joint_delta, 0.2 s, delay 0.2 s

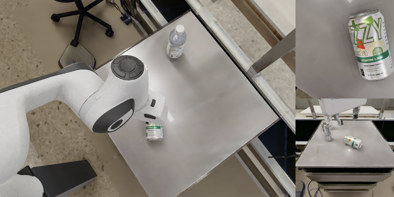R joints 0 5 -1 -131 -14 128 16, 492 -36 205, -14 -19 -97, 61 -79 6, 78. Camera 465 -145 935, 13 18 -98, 81 -59 0

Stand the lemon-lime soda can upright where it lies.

R502706491648433516375500
